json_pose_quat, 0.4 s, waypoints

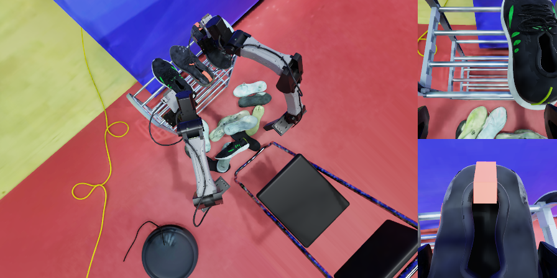R 595 -221 599, 74 -6 -67, -7 -100 2, 90. L 431 122 664, 66 1 -75, 2 -100 0, 98. Camera 193 150 1432, 4 -4 -100, -70 -72 0
{"right": {"position": [0.595, -0.221, 0.599], "rotation": [0.023, 0.914, -0.026, 0.403], "gripper": 0.090}, "left": {"position": [0.431, 0.122, 0.664], "rotation": [0.004, -0.936, -0.007, -0.352], "gripper": 0.098}}

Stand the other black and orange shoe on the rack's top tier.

{"right": {"position": [0.605, -0.214, 0.597], "rotation": [0.006, 0.915, -0.009, 0.404], "gripper": 0.051}, "left": {"position": [0.432, 0.122, 0.663], "rotation": [0.010, -0.937, -0.009, -0.350]}}
